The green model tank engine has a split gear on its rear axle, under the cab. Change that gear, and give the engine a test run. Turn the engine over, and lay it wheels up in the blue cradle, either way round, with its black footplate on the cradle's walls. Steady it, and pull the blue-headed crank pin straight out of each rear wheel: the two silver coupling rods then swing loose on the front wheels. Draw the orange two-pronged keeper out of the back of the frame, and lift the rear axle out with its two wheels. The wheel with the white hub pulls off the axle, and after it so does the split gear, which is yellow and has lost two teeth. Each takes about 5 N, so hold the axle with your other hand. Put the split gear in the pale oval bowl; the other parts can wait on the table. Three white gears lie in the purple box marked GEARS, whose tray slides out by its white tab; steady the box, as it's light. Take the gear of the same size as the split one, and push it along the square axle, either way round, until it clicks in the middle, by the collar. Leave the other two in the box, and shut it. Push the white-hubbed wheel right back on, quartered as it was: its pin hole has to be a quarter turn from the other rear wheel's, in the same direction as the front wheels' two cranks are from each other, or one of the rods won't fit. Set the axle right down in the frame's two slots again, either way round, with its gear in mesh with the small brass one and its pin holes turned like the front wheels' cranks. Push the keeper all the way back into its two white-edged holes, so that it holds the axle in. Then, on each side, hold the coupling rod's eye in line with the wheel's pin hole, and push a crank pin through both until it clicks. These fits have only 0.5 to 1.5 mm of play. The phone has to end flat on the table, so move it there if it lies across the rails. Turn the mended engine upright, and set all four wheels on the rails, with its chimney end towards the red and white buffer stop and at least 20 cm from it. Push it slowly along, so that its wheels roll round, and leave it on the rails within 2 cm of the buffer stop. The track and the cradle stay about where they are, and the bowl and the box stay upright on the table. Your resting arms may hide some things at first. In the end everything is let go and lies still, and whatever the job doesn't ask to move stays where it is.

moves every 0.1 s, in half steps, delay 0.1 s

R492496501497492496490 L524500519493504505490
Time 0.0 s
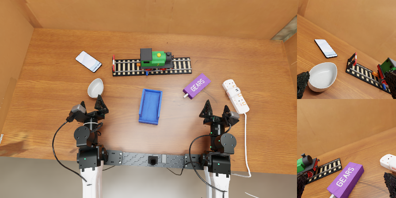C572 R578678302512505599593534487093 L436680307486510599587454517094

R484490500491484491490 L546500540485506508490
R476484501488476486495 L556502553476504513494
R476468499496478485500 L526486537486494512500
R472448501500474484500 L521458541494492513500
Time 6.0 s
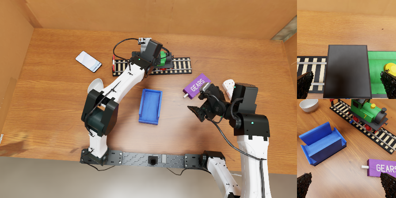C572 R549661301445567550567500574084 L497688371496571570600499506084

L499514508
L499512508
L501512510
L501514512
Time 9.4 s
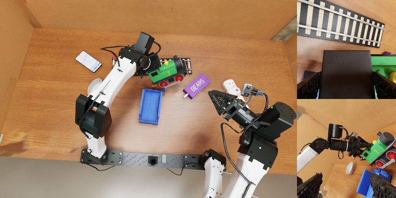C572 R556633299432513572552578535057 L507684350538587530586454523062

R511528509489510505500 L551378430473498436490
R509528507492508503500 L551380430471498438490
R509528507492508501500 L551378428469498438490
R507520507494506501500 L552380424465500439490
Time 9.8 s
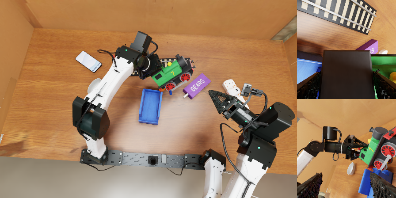C572 R556634299433514573550581530057 L511680343551584519577445534062

R503510504 L554384424472504444490
R502506502 L555384428482510449490
L560382417478512447490
L561384415474512447490
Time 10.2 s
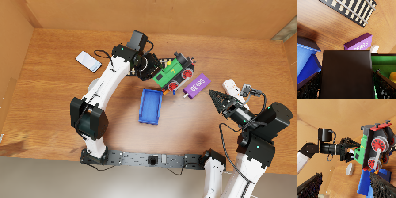C572 R557637300435516575551582526057 L513677339561579511566442548062

L562384405467510444490
L554392416476510451490
L551394411472510450490
L549398409466512452490
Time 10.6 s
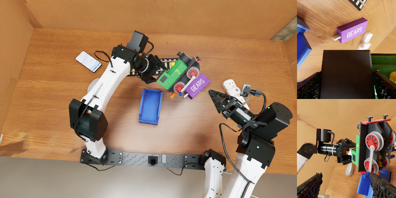C572 R557637300435516575551582526057 L517672333571571502557441557062

L542408418471512456490
L540408416469512456490
L539410414469512458490
L538406416469512458490
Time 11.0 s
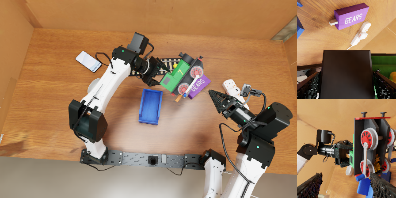C572 R557637300435516575551582526057 L521670328577563493551445566062

L533404425479512461490
L531404429483514460490
L527406431484514462490
L527408429482514462490
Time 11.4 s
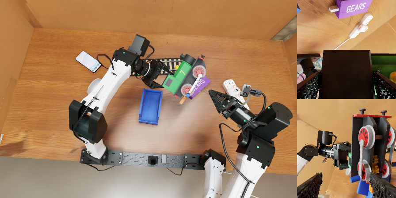C572 R557637300435516575551582526057 L523668324581557488547449572062

L527408429482514464490
L525408428482514464490
L525408428484514462490
L520410432488514464490
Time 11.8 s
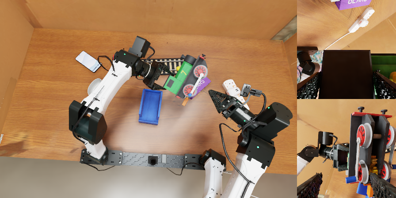C572 R557637300435516575551582526057 L525667322584552484544452576062

L518412436490514469490
L515414441493516471490
L513418443495516471490
L513418445497516471490
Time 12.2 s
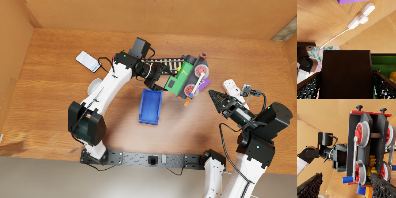C572 R557637300435516575551582526057 L526666321585549483542454578062

L514418447499516472490
L512422451499514474490
L509436459497512475490
L505458472494510481490
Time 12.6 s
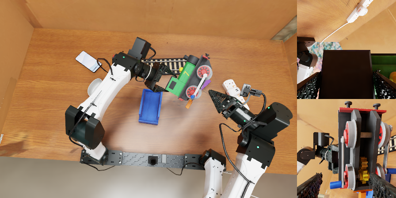C572 R557637300435516574551582527057 L527659317587545481542451576062

L504482484493506487490
L503498494495504493490
hold
hold
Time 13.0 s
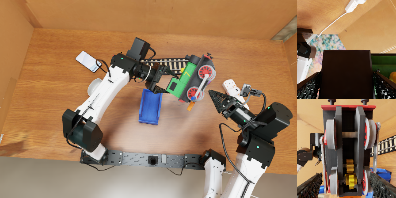C572 R557637300435516574551582527057 L527655314589539477541449576062

hold
L500504502
L500504502
L500504502
L500504502
L500504502
L500504502
L500504502
R490504515502498502500 L500504502
R482508530502494504500
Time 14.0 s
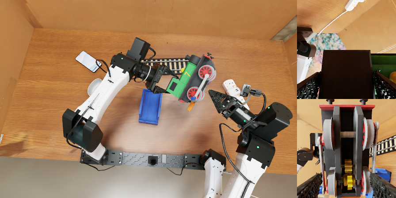C572 R557637300435516574551582527057 L527655314590538477541449576062

R487514527493498509500
R495518528487504510500
R495514528491506507500
R491512525493508505500
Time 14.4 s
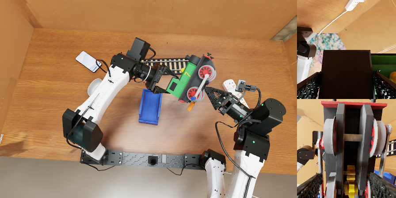C572 R554637304430512571548581534057 L527655314590538477541449576062

R491512525491508505500
R493512523492510503500
R495510524494510503500
R496508520494508503500 L504500497
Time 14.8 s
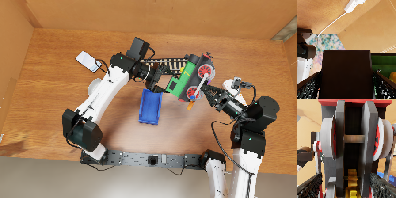C572 R551638306431512571548581533057 L527656315590539478540449576062

R494508519494506503500 L507498493
R492508519496504502500 L507498491
R488508519 L509496489498506498490
R490506515 L512496485498506498490
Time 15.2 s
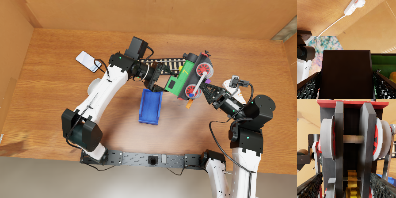C572 R550639309432512573549582531057 L526656316590540480539450577062

R493504509 L514494484498508496490
R495502505 L514494482498508496490
R493502505 L514494482498510496490
R493502505 L515492480499510494490
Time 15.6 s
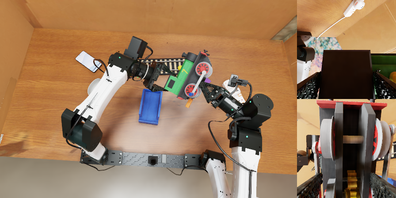C572 R550640310433513573549582530057 L525657317589541481539451578062

R493502505 L514492482499510494490
R496500503 L516492482501510494490
R494500503 L516492482501510494490
R494500503 L514492482501510494490
R494500503 L514492482501510494490
R494500503 L514492482501510494490
R494500503 L516492482501510494490
R494500503 L514492482501510494490
R502498496 L514492482501510494490
R511496489500500500500 L514492482501510494490
R516496482 L516492482501510494490
R517492478502498498500 L512490485501508494490
R515490478 L505488491499506494490
R513486477 L500488496
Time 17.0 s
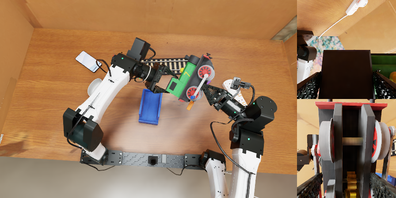C572 R553640307433513573548583529057 L527657314589540478542451576062

R510486485 L498486504
R510480487506498497500 L490494517502494500490
R512480487 L485500526502488504490
R514478488 L487500523502490504490
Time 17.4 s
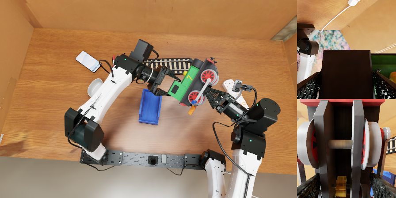C572 R554641305431513572547583530057 L529656311589536472544449574062

R516476488504502497500 L487500523502490504490
R516474488506502497500 L487500521502490504490
R516472488506502497500 L492500515502492504490
R507470489508500497500 L497500506502496504490
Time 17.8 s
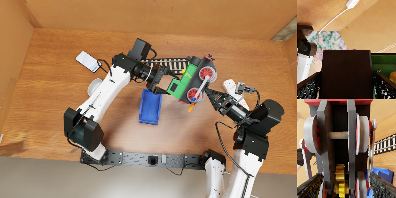C572 R556641303432514572547584527057 L528656313590536475542450576062

R503470492509500495500
R500472496509500495500
R502472496507502495500
R502472496506502497500
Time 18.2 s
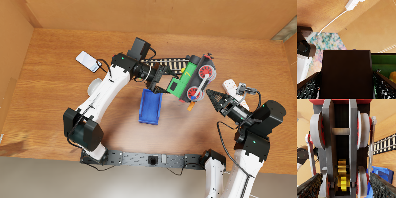C572 R557641302431514571546584528057 L528656314590537476541450576062

R502472498506502497500
R502480498506500497500 L502498496
R500488498 L502498496
R500494498 L500498498
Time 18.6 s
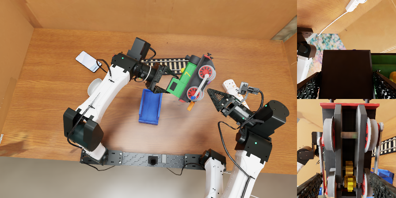C572 R557638302432513572548583530057 L528656314589538477541450576062

hold
hold
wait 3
R492508513498502504500
R485514526495502507500
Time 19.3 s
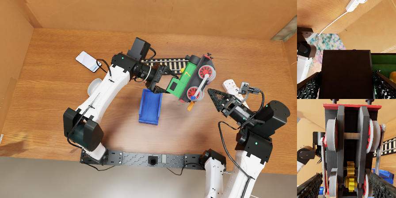C572 R557637302432512572548582532057 L528656314589538477541450576062

R487522527491504509500
R493540525480508514500
R494542530483510510500
R492540529485508508500
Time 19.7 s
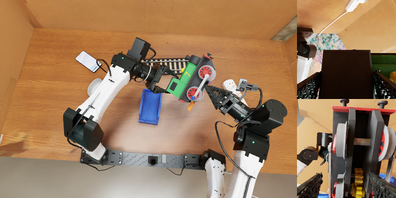C572 R554635304430509571547581536057 L528656314589538477541450576062

R492540529485508506500
R494540530485508506500
R494540530487508507500
R495540526487508507500
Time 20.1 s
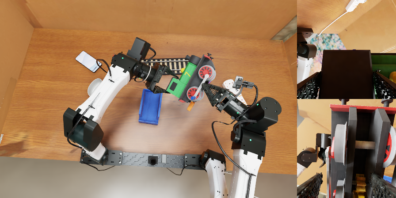C572 R551635306430509571547581536057 L528656314589538477541450576062

R495542526485508506500
R495542526485508504500
R497544526485508504500
R501542522487508505500
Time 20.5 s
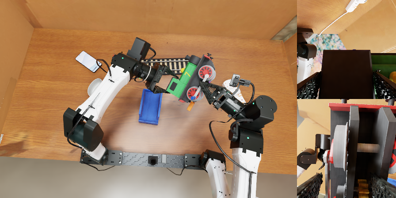C572 R549636308430509571546581535057 L528656314589539477541450576062

R504542521487508505500 L500496498
R506542517485508504500 L500496498
R506542517485508504500 L502496498
R506542517485508504500 L502496498
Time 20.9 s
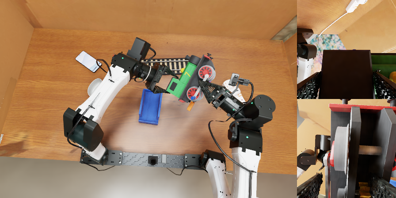C572 R549636309430508571546581536057 L527656314589539477541450576062

R506542517485508504500 L500496498
R506538515488506503500 L500494498
R505530511490504503500 L502490496
R505524509492504501500 L505488493499504494490
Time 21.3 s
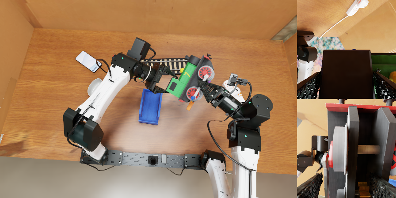C572 R549638310431510572546583532057 L527658315588542479542451576062

R503516504494502501500 L505486493497504492490
R502508502 L503486492497504492490
R500504498 L503488494499504494490
L503488494499504494490
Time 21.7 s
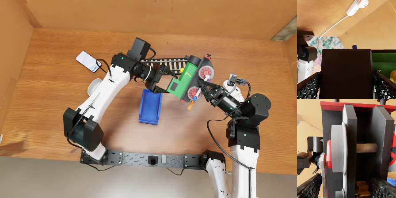C572 R550640311433511573546584530057 L527657315588541478542451576062

R498504498 L503488494499504494490
R498502498 L503488494499504494490
L503488494499504494490
L503488494499504494490
L503488494499504494490
L503488494499502494490
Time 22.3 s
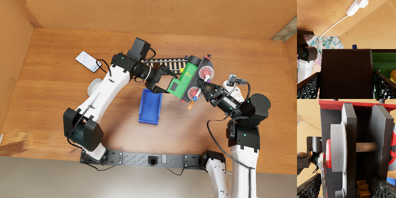C572 R550641311433512573546584529057 L527657315588541478542451577062

L502490496499502494490
L503490494499504494490
L503490494497502494490
L503490494499502494490
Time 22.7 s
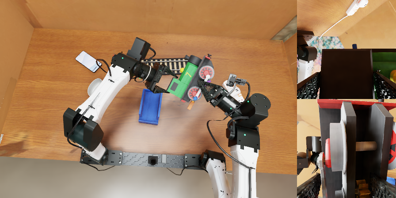C572 R550641311432512573546584529057 L527657315589541478542451576062

R498498500502500500471 L503492494497502496490
R498498500502500500471 L501494492495502495490
R500496500500500500478 L501496494
R500496500500500502478 L501496494
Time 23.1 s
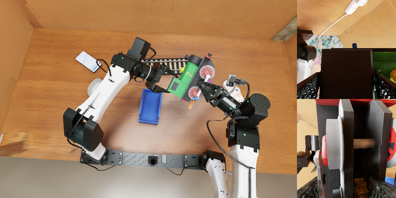C572 R550641311432512573546584529050 L527657315589540478541450576062

R500496500500500502478 L501496494
R500496500 L501496494
R500496500 L501496494
L501496494
L499498494
L499498494
L499498494
L499498494
